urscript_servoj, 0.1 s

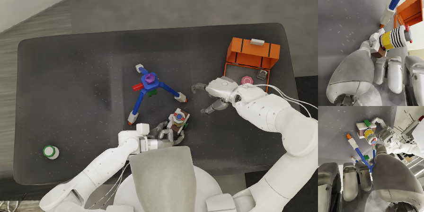R joints 137 -37 -84 106 -46 -26 23, 421 -166 165, -12 47 -87, -97 -25 0, 68, tips -57 -58 199, -54 -137 198, -23 -77 97, -4 -81 91, 15 -88 82. L joints 25 -32 30 96 110 -37 3, 360 -59 27, 76 -56 -31, -59 -81 2, 59, tips -51 65 200, -50 137 199, -21 75 100, -1 76 94, 18 83 84. Camera 75 26 1538, 24 -2 -97, -10 -100 0
servoj([2.3972, -0.6489, -1.4685, 1.8498, -0.8026, -0.4477, 0.4002]) # right
rq_move(73) # right
set_thumb([-0.057, -0.058, 0.199]) # right
set_index([-0.054, -0.137, 0.198]) # right
set_middle([-0.023, -0.077, 0.097]) # right
set_ring([-0.004, -0.081, 0.091]) # right
set_little([0.015, -0.088, 0.082]) # right
servoj([0.4418, -0.5641, 0.5295, 1.6790, 1.9161, -0.6512, 0.0460]) # left
rq_move(103) # left
set_thumb([-0.051, 0.065, 0.200]) # left
set_index([-0.050, 0.137, 0.199]) # left
set_middle([-0.021, 0.075, 0.100]) # left
set_ring([-0.001, 0.076, 0.094]) # left
set_little([0.018, 0.083, 0.084]) # left

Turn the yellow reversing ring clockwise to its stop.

servoj([2.3503, -0.6115, -1.4468, 1.8154, -0.8335, -0.4459, 0.4304]) # right
rq_move(66) # right
set_thumb([-0.056, -0.059, 0.199]) # right
rq_move(144) # left
set_thumb([-0.051, 0.064, 0.200]) # left
set_index([-0.050, 0.136, 0.200]) # left
